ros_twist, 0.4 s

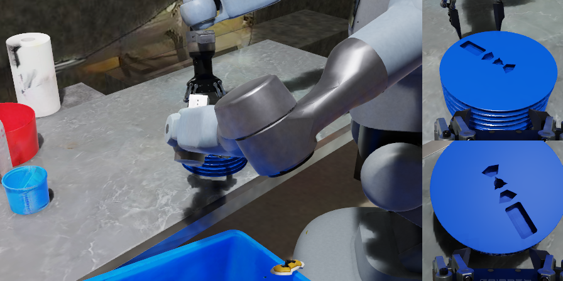R 429 -258 68, -12 32 -94, 94 35 0, 71. L 400 -88 69, -1 -78 -63, -100 1 0, 72. Camera 251 1018 742, 11 -86 -50, -99 -13 0

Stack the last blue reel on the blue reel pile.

right_twist: {linear: {x: -0.001, y: -0.004, z: -0.001}, angular: {x: -0.01, y: 0.00, z: -0.01}}
right_gripper: {position: 0.103}
left_twist: {linear: {x: 0.000, y: 0.000, z: 0.000}, angular: {x: -0.01, y: 0.00, z: 0.00}}
left_gripper: {position: 0.103}
